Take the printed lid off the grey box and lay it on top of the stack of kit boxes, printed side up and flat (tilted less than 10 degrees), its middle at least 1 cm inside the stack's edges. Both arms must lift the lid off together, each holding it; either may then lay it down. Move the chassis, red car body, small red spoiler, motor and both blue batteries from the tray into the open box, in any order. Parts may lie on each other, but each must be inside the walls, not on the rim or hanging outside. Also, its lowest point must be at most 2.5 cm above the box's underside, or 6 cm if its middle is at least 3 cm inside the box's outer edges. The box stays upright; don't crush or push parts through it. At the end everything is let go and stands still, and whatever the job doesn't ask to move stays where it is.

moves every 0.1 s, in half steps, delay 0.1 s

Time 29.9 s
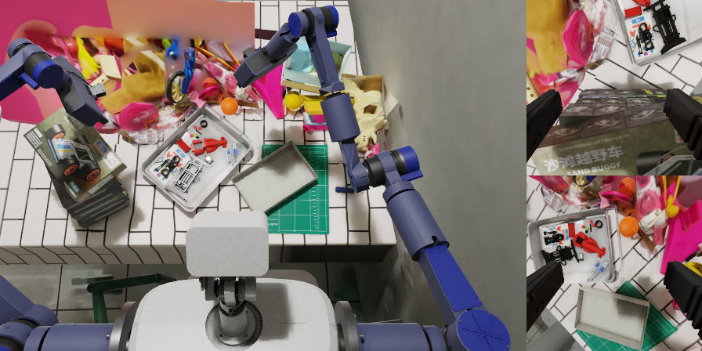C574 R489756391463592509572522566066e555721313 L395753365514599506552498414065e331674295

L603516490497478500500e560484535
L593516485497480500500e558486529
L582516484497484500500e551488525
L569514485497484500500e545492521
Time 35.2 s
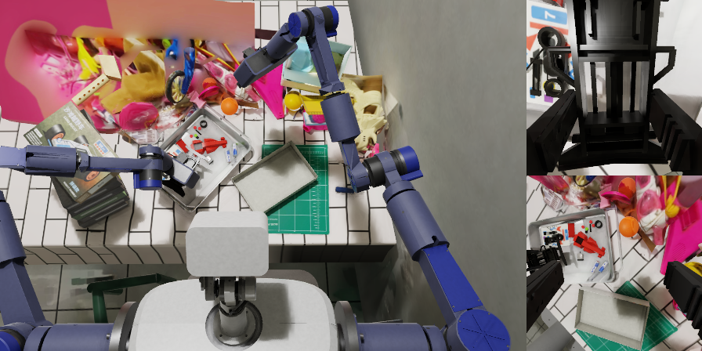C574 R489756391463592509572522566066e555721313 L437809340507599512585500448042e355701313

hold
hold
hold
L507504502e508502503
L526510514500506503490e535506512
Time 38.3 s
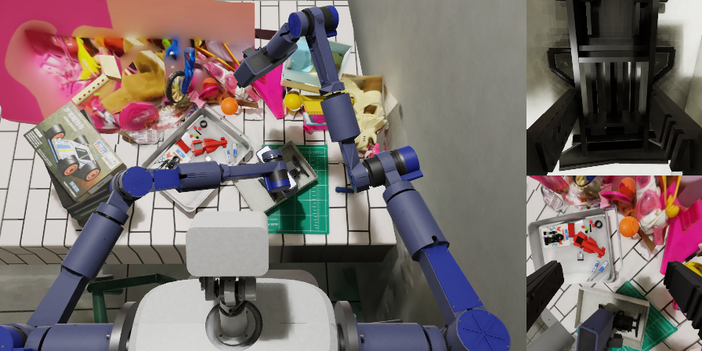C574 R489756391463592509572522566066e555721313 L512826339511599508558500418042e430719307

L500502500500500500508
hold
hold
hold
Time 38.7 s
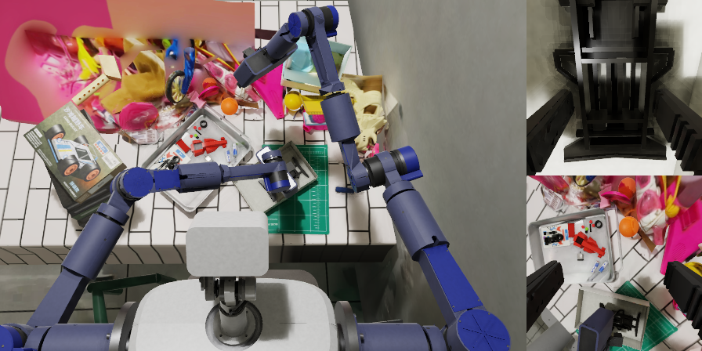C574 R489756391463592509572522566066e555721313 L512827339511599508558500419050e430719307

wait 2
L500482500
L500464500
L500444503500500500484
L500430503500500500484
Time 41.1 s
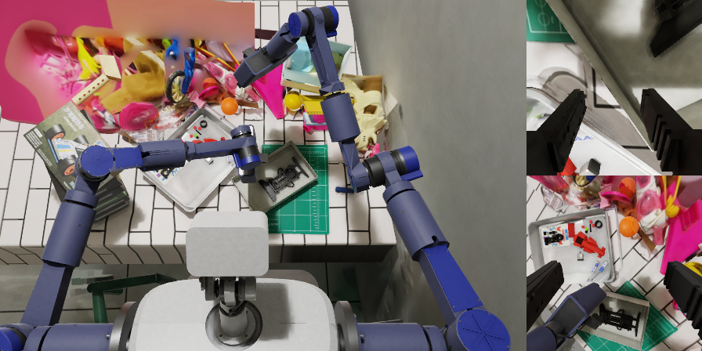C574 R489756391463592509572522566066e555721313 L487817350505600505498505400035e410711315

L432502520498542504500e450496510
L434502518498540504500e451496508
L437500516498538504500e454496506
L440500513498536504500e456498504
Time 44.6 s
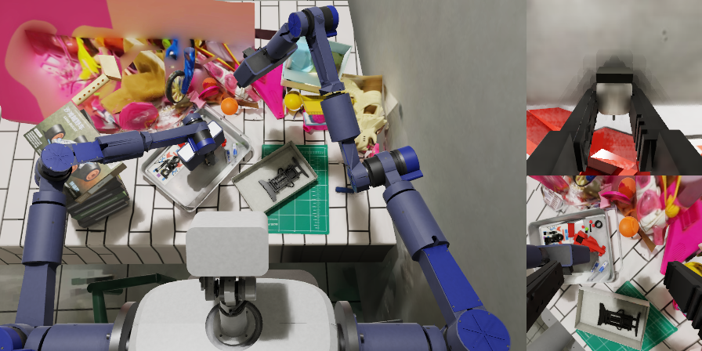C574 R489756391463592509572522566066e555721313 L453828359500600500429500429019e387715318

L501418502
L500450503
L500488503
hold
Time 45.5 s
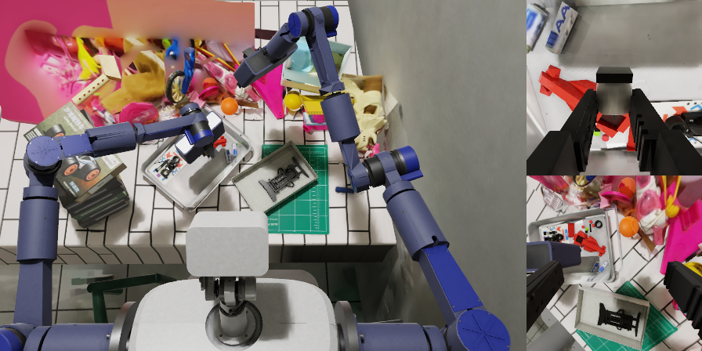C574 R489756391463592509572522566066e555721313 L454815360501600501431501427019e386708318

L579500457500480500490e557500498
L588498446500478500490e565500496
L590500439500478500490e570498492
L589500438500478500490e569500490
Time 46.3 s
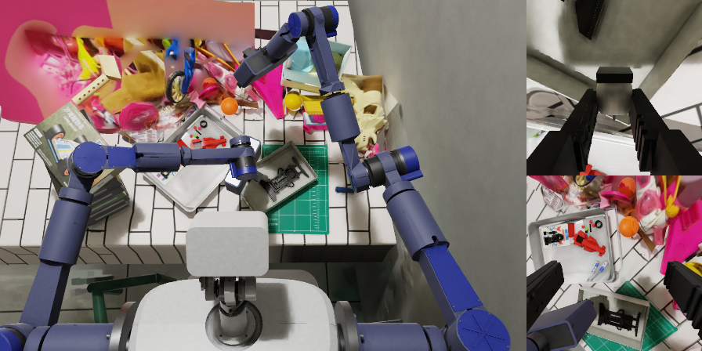C574 R489756391463592509572522566066e555721313 L485816338500600500457500410019e409708316

hold
hold
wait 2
L501512502
L501524502
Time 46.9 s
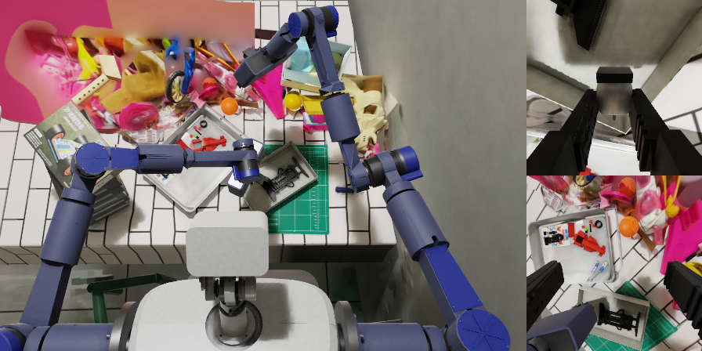C574 R489756391463592509572522566066e555721313 L486816337500600500457500410019e410708316

L500528500
L499528498
L500516500
L500516500
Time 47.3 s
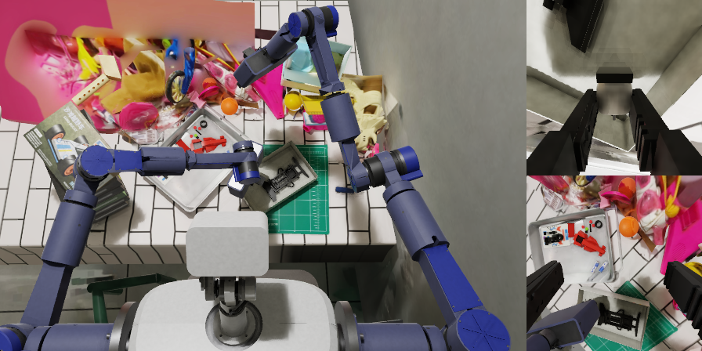C574 R489756391463592509572522566066e555721313 L486821337501600500458500409019e411711315

L500524500
L499528498
L502528499
L502520499
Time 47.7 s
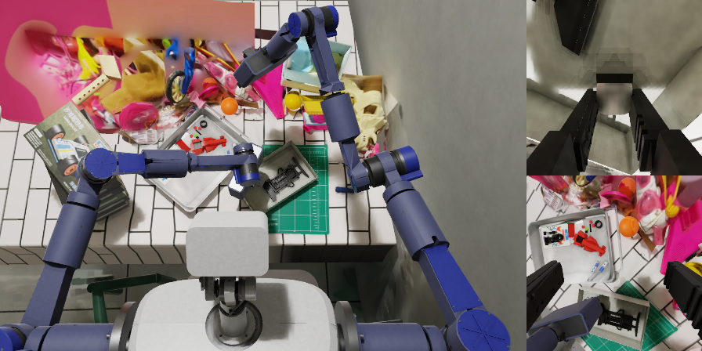C574 R489756391463592509572522566066e555721313 L486826338501600500458500409019e412714315

L500508497500500500514
L499502498500500500511
hold
hold
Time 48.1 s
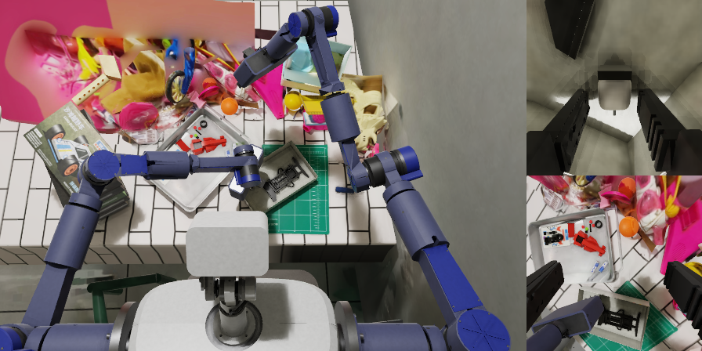C574 R489756391463592509572522566066e555721313 L486827338501600500458500409030e412715314

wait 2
L500482500
L500464500
L500446503500500500533
L500430503500500500533
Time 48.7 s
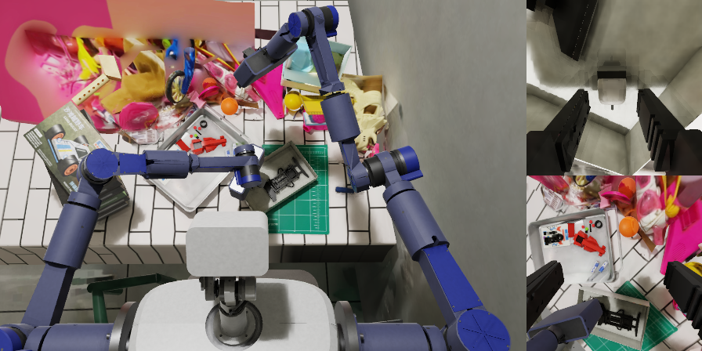C574 R489756391463592509572522566066e555721313 L487823337500600500457500410036e412713315

L500458503500500500519
L500490503
hold
hold
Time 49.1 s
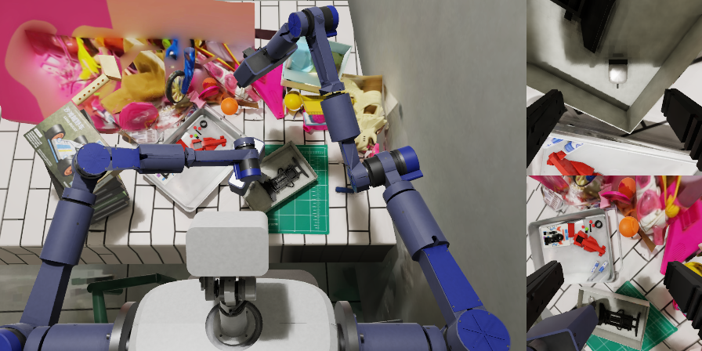C574 R489756391463592509572522566066e555721313 L487815338501600501457501410062e409708316

hold
L483500520500488497500e483500505
L441502573499460493500e440504513
L390506623498432486500e397508516
L356508642498420483500e373510513
L353506627500426484500e384510504
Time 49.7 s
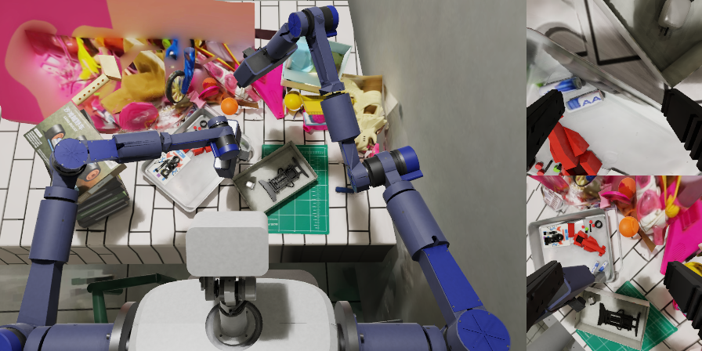C574 R489756391463592509572522566066e555721313 L471816356508600501492502400062e396709318

L396504581499452490500e419506499
L457502530499482496500e469504498
L494502502
hold
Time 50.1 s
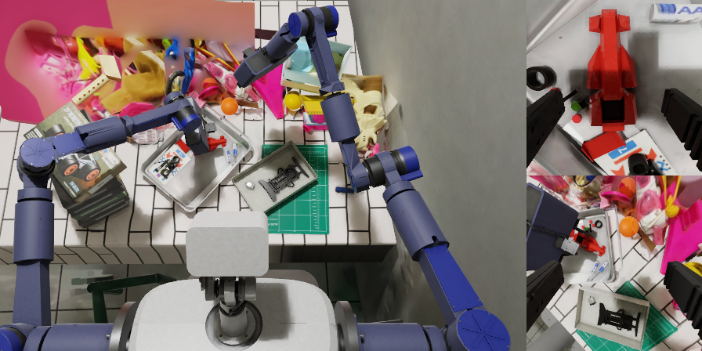C574 R489756391463592509572522566066e555721313 L452817371513599504523501403062e381710318

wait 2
L501512502
L503524503500496500500
L503528503500494500500
L503528503500494500500
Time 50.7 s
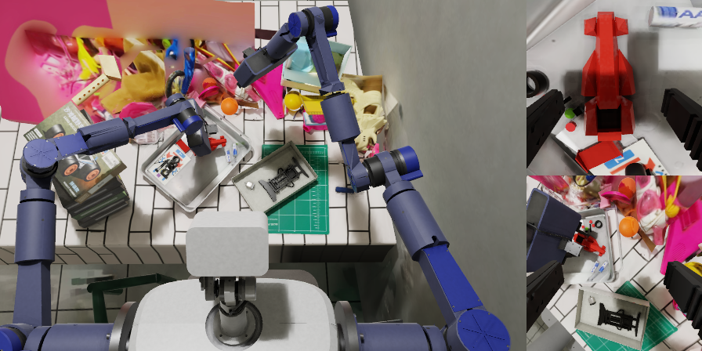C574 R489756391463592509572522566066e555721313 L453820371514599504524500403062e382712318

L501516502
L500516500
L500524500
L502528499
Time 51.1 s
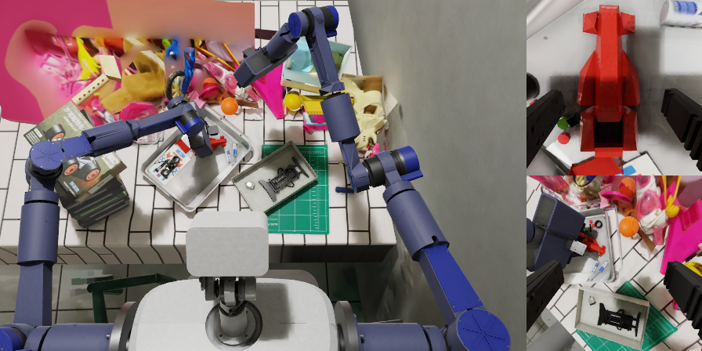C574 R489756391463592509572522566066e555721313 L453824371514599504527500404062e383715318

L502528499
L500520500
L500508500500500500472
L500502500500500500472
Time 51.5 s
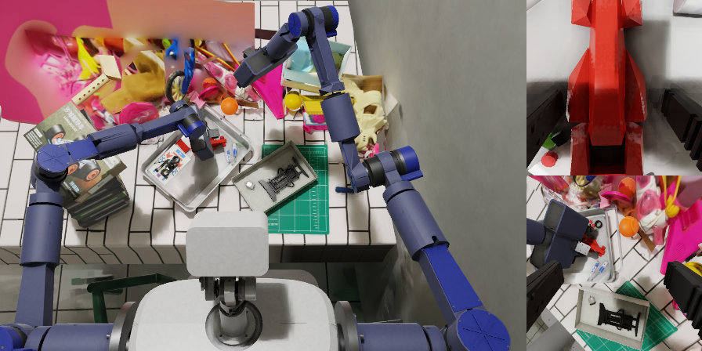C574 R489756391463592509572522566066e555721313 L453829371514599504527500404056e385718317

L500500500500502500484
L500500500500502500484
L502500499500500500484
L500482500
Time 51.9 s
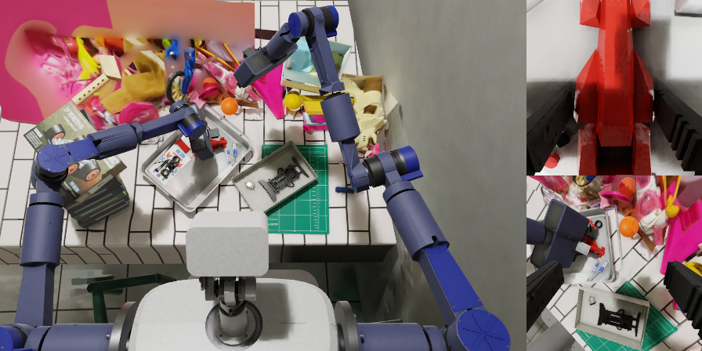C574 R489756391463592509572522566066e555721313 L453829371514599504526500404050e385718317

L500464500
L500438500
L498418501
L500450503
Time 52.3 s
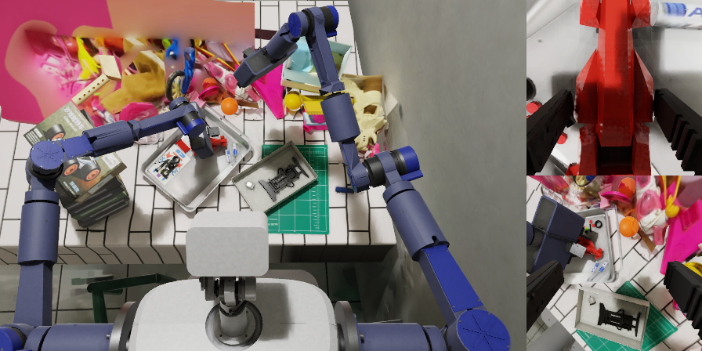C574 R489756391463592509572522566066e555721313 L454820370513599504526500403050e383713318

L500488503
hold
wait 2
L510500496500498500490e510500499
L537498491498494501490e531500502
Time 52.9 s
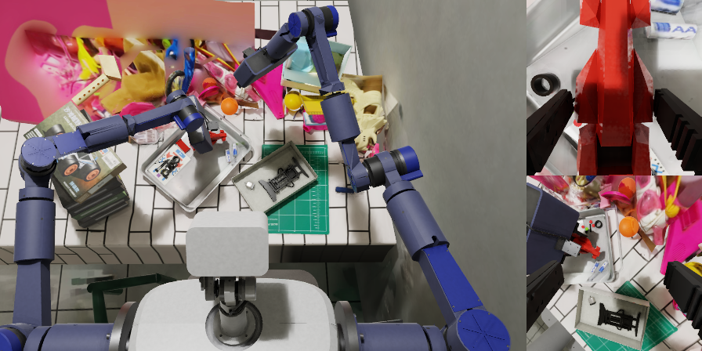C574 R489756391463592509572522566066e555721313 L454815371514599505526501404050e383709318

L574496481498490501490e559502501
L605494469501486502490e580502497
L625494457501482502490e595502493
L637494444500482500490e607502486
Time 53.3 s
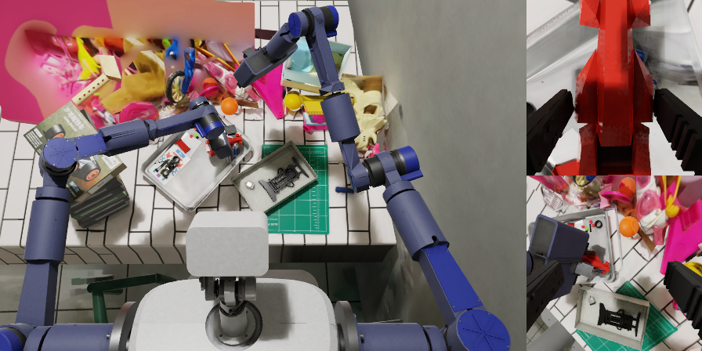C574 R489756391463592509572522566066e555721313 L471815366512599505537500407050e395709318

L640492433500482500490e611504477
L637490425500482500490e607504470
L625492422500484500490e597504468
L605494429502486499490e581502468
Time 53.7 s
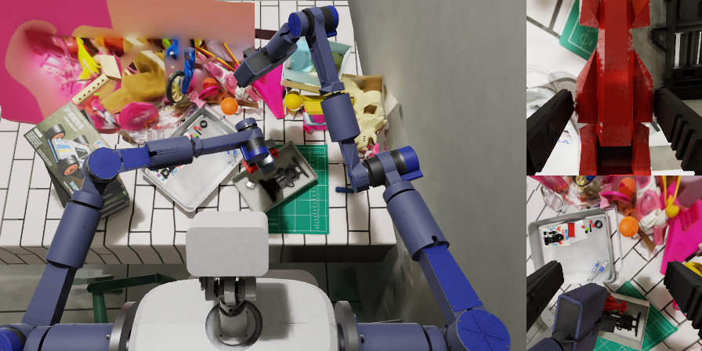C574 R489756391463592509572522566066e555721313 L500813351511599507551500414050e417710313

L579494441502490499490e560500474
L546496465500494500490e535500482
L518498487e513500494
L503500497
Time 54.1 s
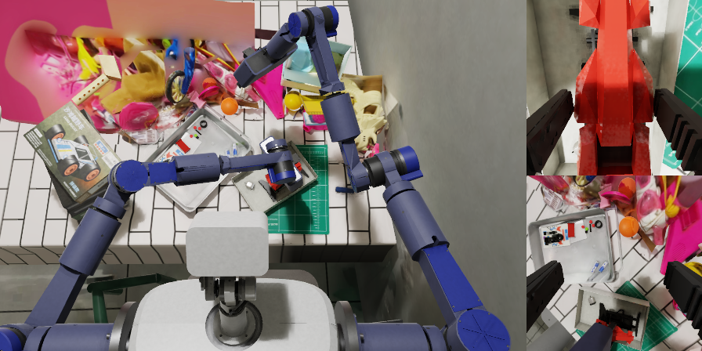C574 R489756391463592509572522566066e555721313 L515812341511599508557500417050e430710308

hold
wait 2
L500512500
L498524501
L500528500
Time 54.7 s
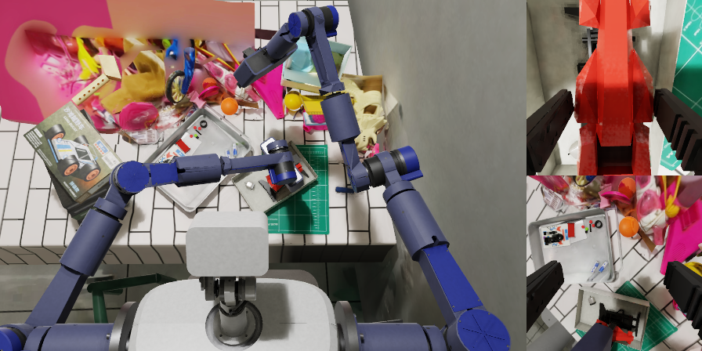C574 R489756391463592509572522566066e555721313 L515813340511599508557500418050e430712308

L500528500
L500516500
L502516499
L502524499
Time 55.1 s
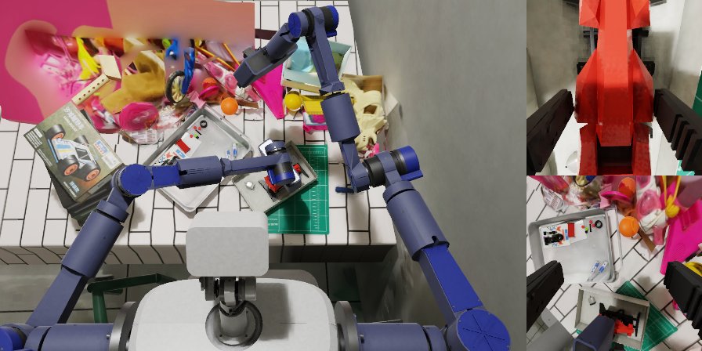C574 R489756391463592509572522566066e555721313 L514818342511599508558500418050e431715307

L499528498
L499528498
L502520499
L502508499500502500514
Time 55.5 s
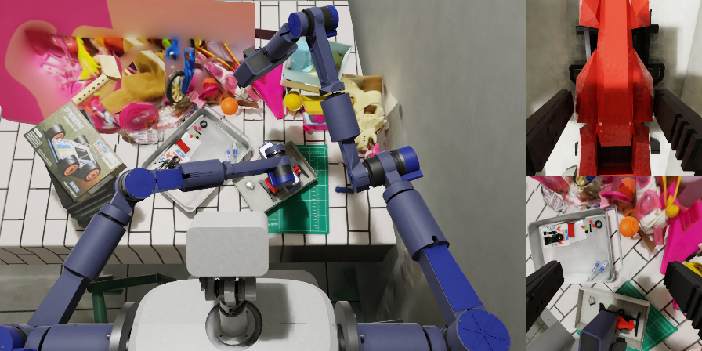C574 R489756391463592509572522566066e555721313 L514823342511599508558500418050e432718306

L502502499500502500507
hold
hold
hold
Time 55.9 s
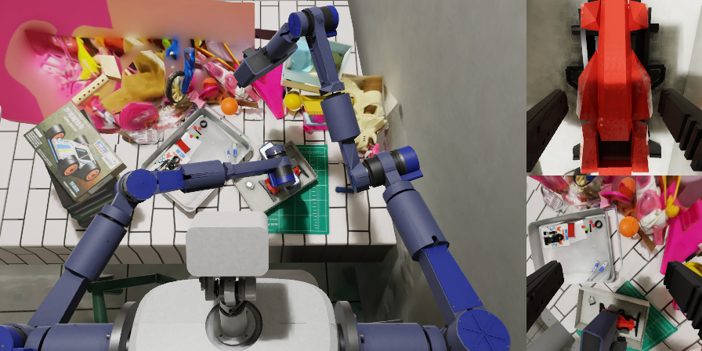C574 R489756391463592509572522566066e555721313 L514824341511599508557500418057e432719306

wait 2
L500482500
L500464500
L498444501
L498428501
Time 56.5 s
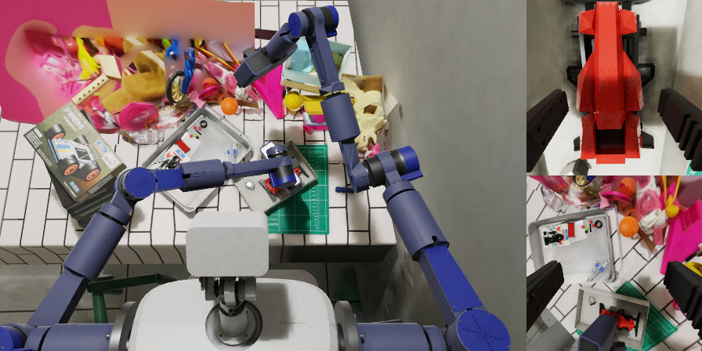C574 R489756391463592509572522566066e555721313 L515820340511599508556500417057e432716306

L500456506
L500490503e493502504
Le494508502
hold
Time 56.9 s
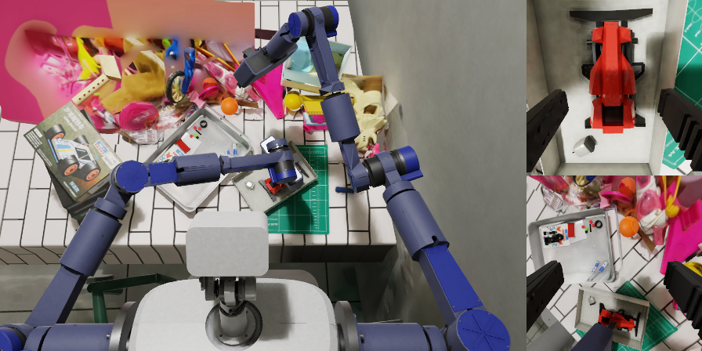C574 R489756391463592509572522566066e555721313 L515812341511599508556501417057e430711308

hold
hold
L484502512e485500508
L435506544500496503500e453498522
L375510576498492507500e414496536
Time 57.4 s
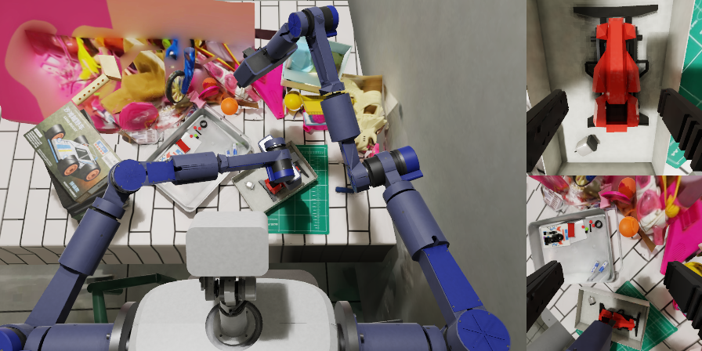C574 R489756391463592509572522566066e555721313 L512812343511599508557500418057e425712309

L324512591497490508500e380494542
L291512593495488510500e356492539
L274510582492488509500e345494527
L279508558492488507500e345494514
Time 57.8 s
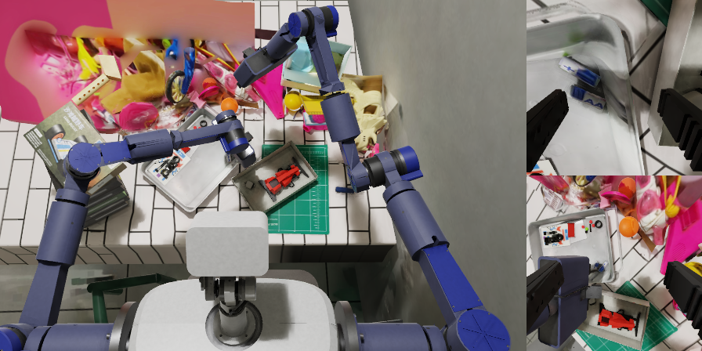C574 R489756391463592509572522566066e555721313 L473815361504600504562501422057e401711317

L303506537494488505500e360492501
L347504520495490504500e393494493
L409502508496494501500e435498493
L467500502e476500497
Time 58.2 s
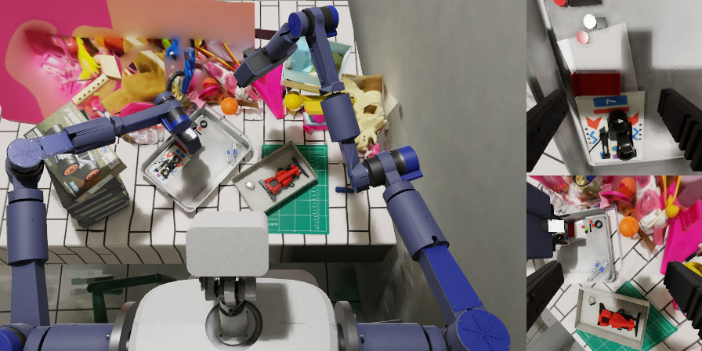C574 R489756391463592509572522566066e555721313 L435817368500600500568500427057e374710318

L493500501
hold
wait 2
L501518502e506510500
L502550506500496500500e517530501
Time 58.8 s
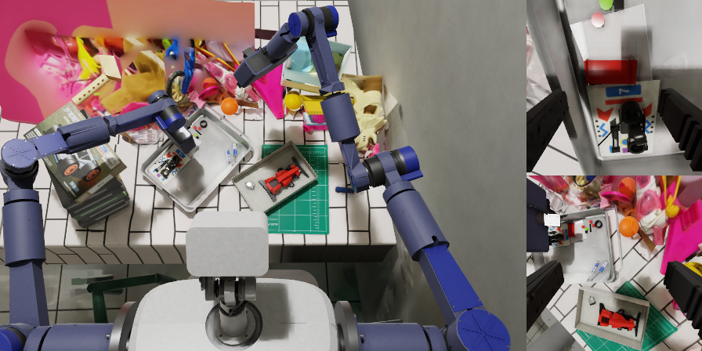C574 R489756391463592509572522566066e555721313 L432817369500600500568500427057e372710317

L502552506e518534500
L502528499e508518501
L502506499
hold
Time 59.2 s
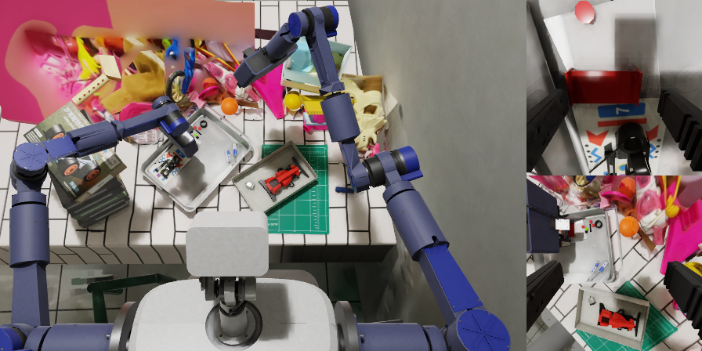C574 R489756391463592509572522566066e555721313 L433825368500600499570499428057e375715317

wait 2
L498504507
L496506511500504500500
L500516506
L501524502
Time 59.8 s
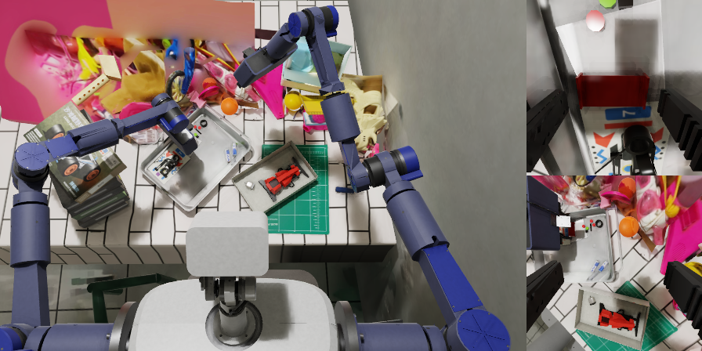C574 R489756391463592509572522566066e555721313 L433825370500600500568500427057e376715317

L500516500500500500479
L499504498500500500479
L500500500500500500490
L500500500500500500490
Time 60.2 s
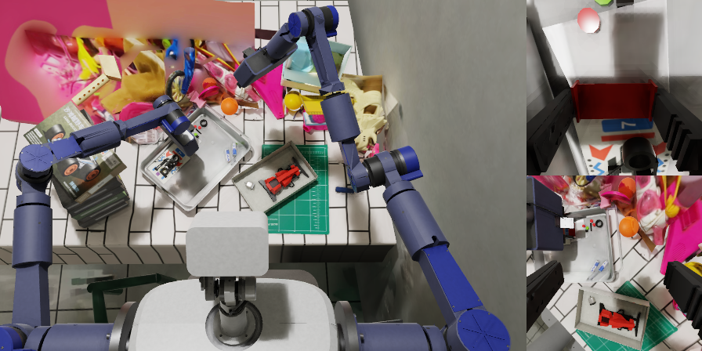C574 R489756391463592509572522566066e555721313 L433828370500600500568499427047e376717317

L500500500500500500490
L500482500
L500464500
L498438501
L498418501
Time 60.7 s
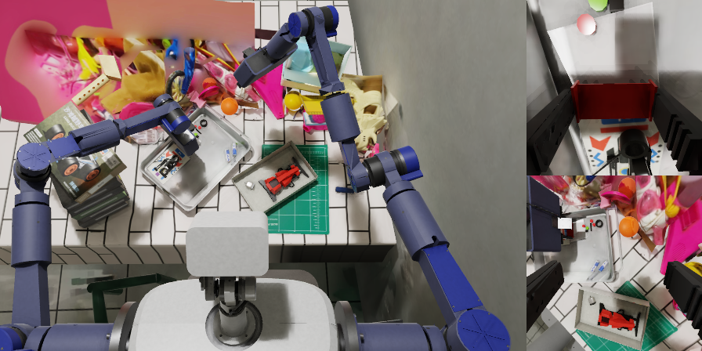C574 R489756391463592509572522566066e555721313 L433823370500600500567500426047e376714317

L500448503
L500486503
hold
hold
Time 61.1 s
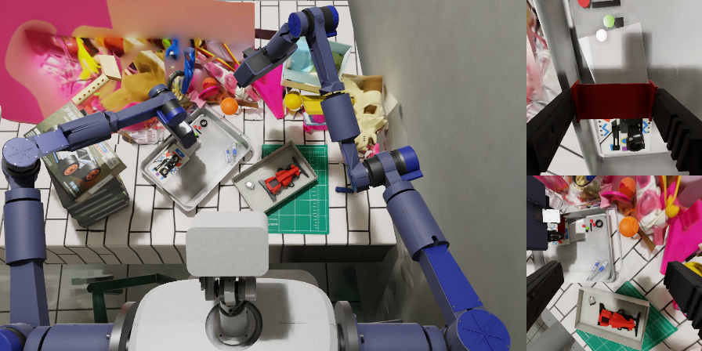C574 R489756391463592509572522566066e555721313 L434813371500600501567501426047e374708317

hold
L503500500500498500490e503500500
L510500499500494500490e507500502
L517500498501490502490e513500502
L526500499503484500490e518500503
L533502498502480499490e521500503
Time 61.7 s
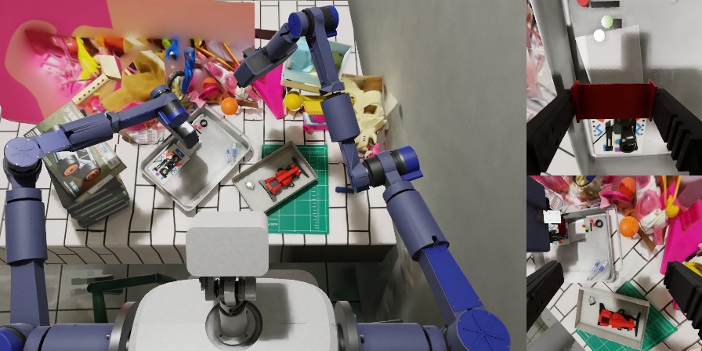C574 R489756391463592509572522566066e555721313 L435814371500600501573500432047e375708318

L540502497502478499490e528502502
L549500495502474499490e532502503
L554500492502470499490e537502502
L557500492503468497490e538502501
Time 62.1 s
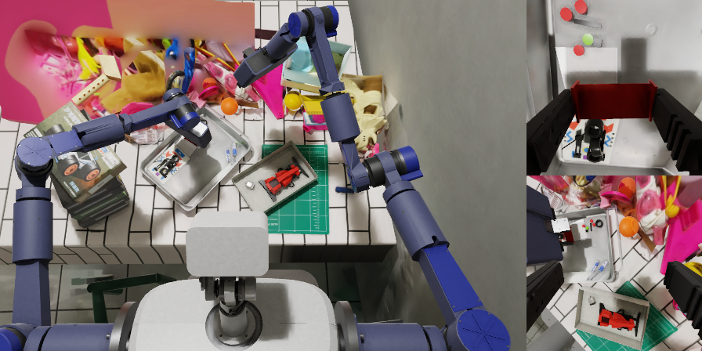C574 R489756391463592509572522566066e555721313 L444814370500600502585501447047e381709318

L562502488503466497490e541502501
L565502486503464497490e545502500
L568500486502464496490e547502499
L571500483502462496490e550504496
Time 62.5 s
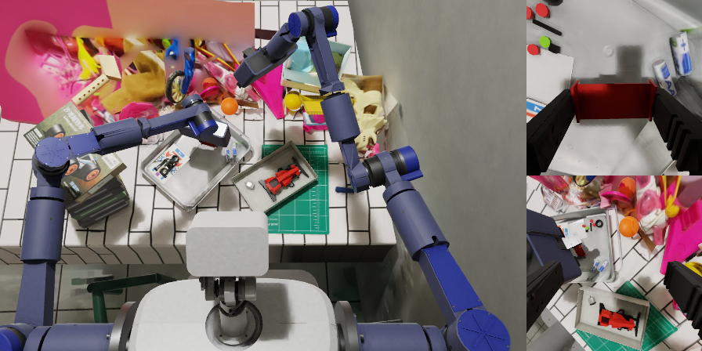C574 R489756391463592509572522566066e555721313 L458814367502600504596499473047e390709318

L572500479502462496490e550504496
L571500478500462494490e550502493
L571500478500462494490e549502492
L568500475502464496490e549504492
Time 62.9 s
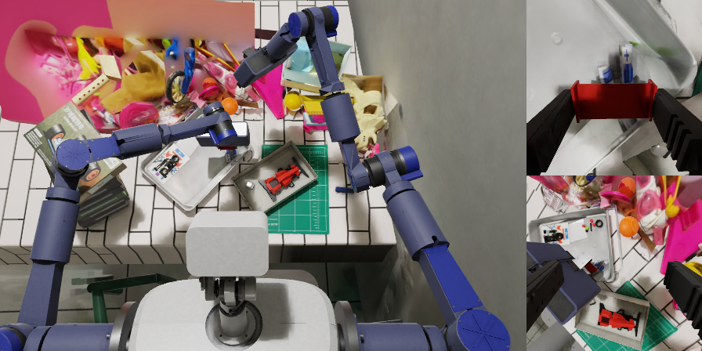C574 R489756391463592509572522566066e555721313 L473814363504600506600496504046e400710317

L565500474500464494490e546504492
L563500474499466496490e545504490
L560500474499468496490e543504489
L556500472500470494490e536502490
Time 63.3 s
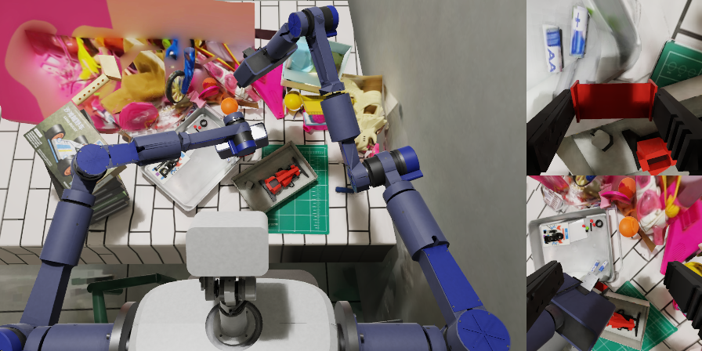C574 R489756391463592509572522566066e555721313 L487814358505600507595492532046e410710315

L548498476500474494490e532500491
L542498479499478496490e529502491
L537500481500480497490e526502490
L529500485500484497490e522502491
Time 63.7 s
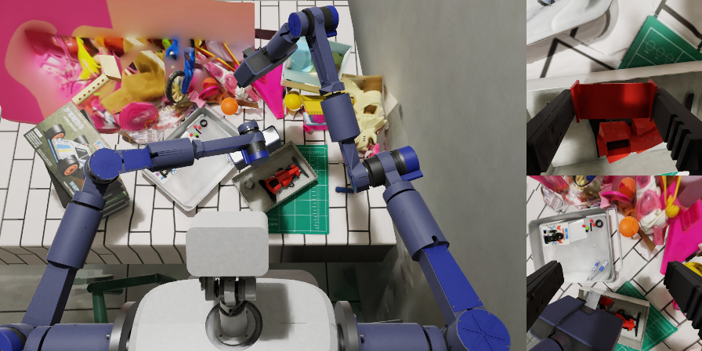C574 R489756391463592509572522566066e555721313 L497814353508599508586489550046e416711314

L520500490499488498490e516502494
L512500495499494498490e510500496
L506500498e503500500
hold
